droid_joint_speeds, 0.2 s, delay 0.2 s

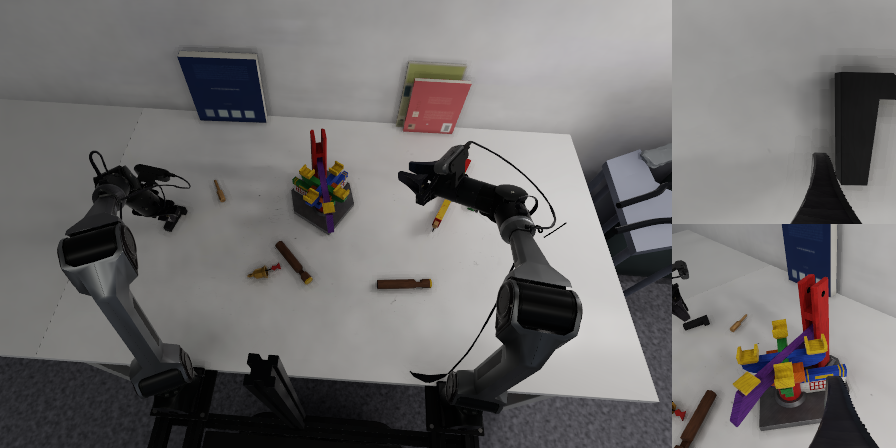R joints -9 97 -67 85 59 -103, 428 -169 257, 54 79 -29, 80 -59 -13, 36. L joints 24 115 -80 -12 48 41, 406 438 53, 24 -5 -97, -18 -98 1, 45. Camera -125 -22 948, 51 1 -86, 5 -100 2

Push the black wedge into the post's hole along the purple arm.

[0.00, 0.00, 0.00, 0.00, 0.00, 0.00, 0.64, -0.02, 0.10, 0.01, -0.02, -0.11, 0.01, 0.55]
